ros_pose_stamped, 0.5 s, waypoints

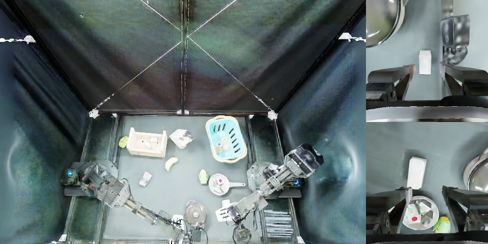R -171 -218 147, 0 0 -100, -25 97 0, 41. L -265 34 54, -2 -2 -100, -100 8 2, 41. Camera -230 7 1225, 44 -1 -90, 1 -100 1
right_pose: {position: {x: -0.1706, y: -0.2185, z: 0.1472}, orientation: {x: -0.126, y: 0.992, z: -0.001, w: 0.002}}
right_gripper: {position: 0.0407}
left_pose: {position: {x: -0.2645, y: 0.0336, z: 0.0539}, orientation: {x: 0.677, y: -0.736, z: 0.002, w: 0.014}}
left_gripper: {position: 0.0407}

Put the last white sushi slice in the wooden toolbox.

right_pose: {position: {x: -0.1707, y: -0.2184, z: 0.1472}, orientation: {x: -0.126, y: 0.992, z: -0.001, w: 0.002}}
right_gripper: {position: 0.0412}
left_pose: {position: {x: -0.2639, y: 0.0353, z: 0.0309}, orientation: {x: 0.677, y: -0.736, z: -0.002, w: 0.000}}
left_gripper: {position: 0.0403}
